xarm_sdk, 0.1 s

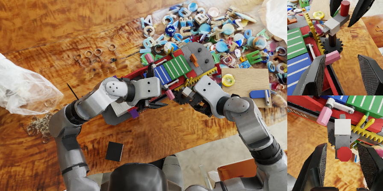R 279 -142 143, 37 50 -79, 80 -60 -1, 38. L 276 -56 153, 6 -84 -54, -100 -7 0, 40. Camera 117 -2 846, 23 1 -97, 4 -100 0
right.set_servo_cartesian([279.2, -141.9, 142.6, -179.2, -38.2, 52.3])
right.set_gripper_position(390)
left.set_servo_cartesian([275.8, -55.5, 153.2, 179.9, -57.0, -85.7])
left.set_gripper_position(415)

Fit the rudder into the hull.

right.set_servo_cartesian([276.4, -150.4, 158.7, -179.8, -39.1, 51.8])
right.set_gripper_position(399)
left.set_servo_cartesian([275.6, -55.6, 153.1, 179.9, -57.0, -85.7])
left.set_gripper_position(417)
